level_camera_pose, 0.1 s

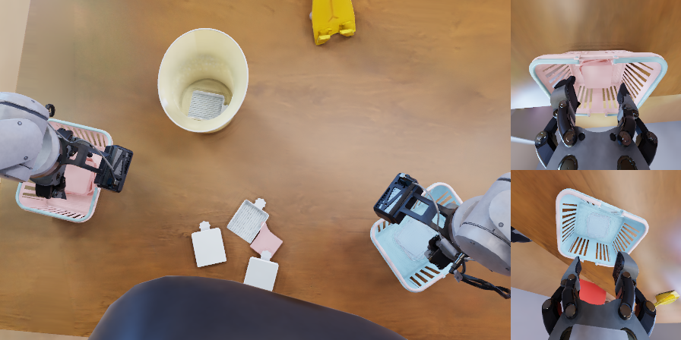R 289 929 65, 0 100 0, 61 0 80, 61. L -313 985 180, 0 100 1, -25 1 -97, 71. Camera 1055, 0 98 18, 100 0 0
R572732266500600500561500580061 L422746295500600501475501403071

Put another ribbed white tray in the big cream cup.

L422744295500600500475500403070
